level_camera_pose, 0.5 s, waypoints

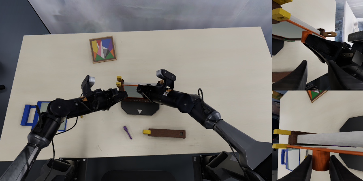R 19 698 278, -63 64 43, 70 71 -3, 22. L -59 633 233, 77 50 40, 52 -85 6, 25. Camera 907, -1 93 37, 100 1 0
R505675320437564543570571497022 L485658308577550540552415506025

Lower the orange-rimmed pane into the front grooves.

R505679320437565543570571496000 L485658308577550540552415506026
